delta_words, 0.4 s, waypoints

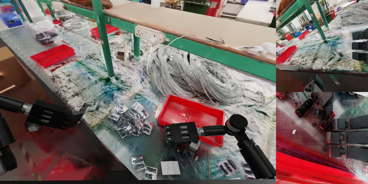R 212 767 285, 18 98 -3, 76 -16 -63, 8, tips -110 -71 126, -96 -93 112, -63 -100 114, -42 -120 109. L -424 570 422, -31 35 89, 95 5 31, 114, tips -111 41 144, -161 174 130, -136 197 129, -109 215 122. Base. Camera 768, -1 72 69, 100 1 0

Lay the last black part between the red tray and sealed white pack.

R left 1 tipleft 1 open 16t499503503i499497508m495492507r491486509 L right 0t500500500i500500500m501499500r500500500 B500500498
